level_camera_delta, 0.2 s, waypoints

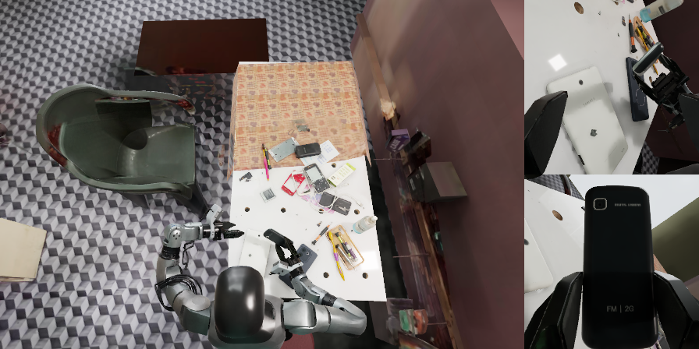R 83 1033 158, -42 7 91, 58 -75 32, 46. L -82 986 197, 89 43 14, 44 -76 -49, 82. Camera 1122, 1 92 39, 100 -1 0

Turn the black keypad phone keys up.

R496490503518487490454 L512500496489510493500
